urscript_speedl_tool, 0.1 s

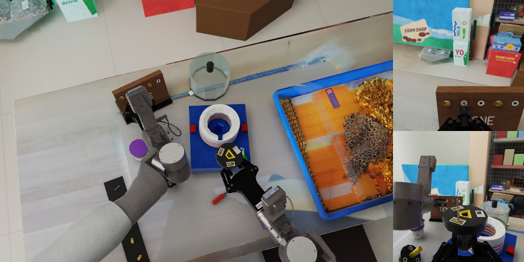R 73 840 249, -59 -1 81, 81 0 59, 20. L -173 896 441, -44 34 83, 88 -1 47, 0. Camera 985, 0 93 36, 100 0 0

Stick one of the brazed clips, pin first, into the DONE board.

speedl(in_tool([0.000, 0.000, 0.000, 0.00, 0.00, 0.00]), a=5) # right
rq_move(255) # right
speedl(in_tool([0.027, 0.004, 0.024, 0.00, 0.00, 0.00]), a=5) # left
rq_move(255) # left
